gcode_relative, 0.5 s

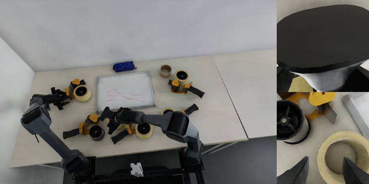R 213 123 100, 21 43 -88, 89 -45 -1, 47. L 444 458 27, 43 -43 -80, 89 37 28, 69. Camera -114 -22 1001, 50 -3 -87, -9 -100 -2

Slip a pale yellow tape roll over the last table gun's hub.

T1 G91 G1 X0.0 Y0.0 Z0.0 A0.0 B0.0 C0.0 S46.3
T2 G91 G1 X-1.5 Y0.8 Z2.3 A0.1 B0.3 C0.0 S74.3
